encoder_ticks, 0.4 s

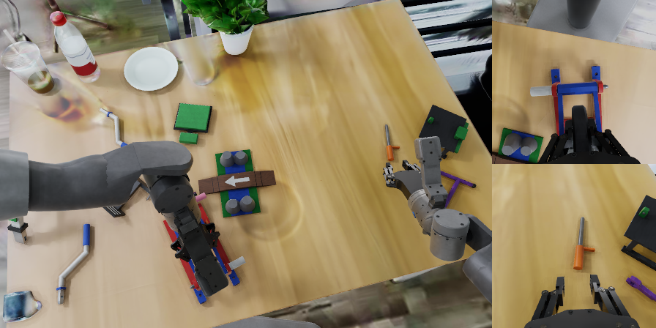R joints 28 54 -61 -86 64 11 -20, 544 -298 45, 81 10 -58, 19 -98 10, 33. L joints -104 43 128 -115 -17 5 -59, 276 127 123, -20 -13 -97, -56 83 0, 20. Camera 123 25 878, 43 4 -90, 10 -100 0
2361,2658,1357,1073,2772,2168,1820,33,863,2536,3499,743,1854,2106,1378,20

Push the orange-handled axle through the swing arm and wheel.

2313,2627,1396,1074,2834,2101,1756,32,863,2536,3499,743,1854,2106,1378,0
